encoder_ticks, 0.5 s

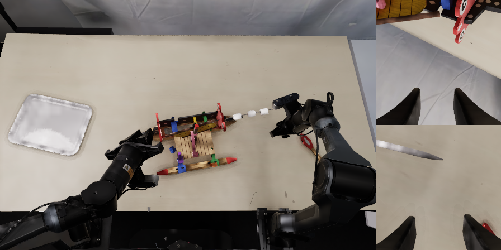R joints -12 102 -56 3 44 -36, 313 -350 62, 12 -1 -99, 40 -92 6, 45. L joints -67 61 -36 65 43 60, 236 105 230, 81 -28 -51, 2 89 -46, 29. Camera 7 2 933, 34 -2 -94, 0 -100 2
1915,3208,1415,2083,2545,1633,45,1283,2740,1640,2785,2536,2734,29

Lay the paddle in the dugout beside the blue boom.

1834,3284,1313,1998,2673,1546,46,1258,2724,1667,2860,2530,2753,28
